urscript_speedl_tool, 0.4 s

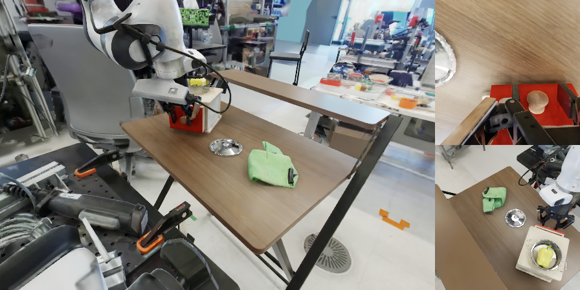R -98 301 654, 8 96 28, -96 0 29, 48. Camera 355, 2 51 86, 100 -4 0

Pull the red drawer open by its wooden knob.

speedl(in_tool([-0.001, -0.001, -0.001, -0.01, 0.01, 0.01]), a=5)
rq_move(232)
